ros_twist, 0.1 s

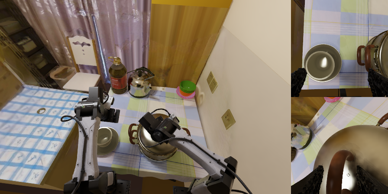R 287 -28 263, 73 -20 -66, -61 -64 -47, 52. L 271 271 307, 49 -1 -87, -1 -100 1, 94. Camera -99 53 870, 69 4 -72, 9 -100 3

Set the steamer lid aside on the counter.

right_twist: {linear: {x: 0.023, y: 0.009, z: -0.013}, angular: {x: -0.03, y: -0.08, z: -0.11}}
right_gripper: {position: 0.009}
left_twist: {linear: {x: 0.000, y: 0.000, z: 0.000}, angular: {x: 0.00, y: 0.00, z: 0.00}}
left_gripper: {position: 0.094}
